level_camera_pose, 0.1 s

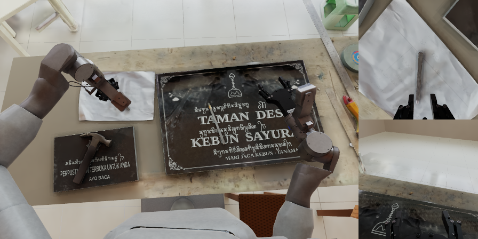R 310 724 328, -30 28 91, 95 -2 31, 70. L -272 793 316, 6 100 1, -66 5 -75, 28. Camera 855, -2 96 26, 100 2 0
R578681332470528591595498531070 L432698329506600501434505425028

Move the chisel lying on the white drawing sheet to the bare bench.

L433700330500600500428500431027
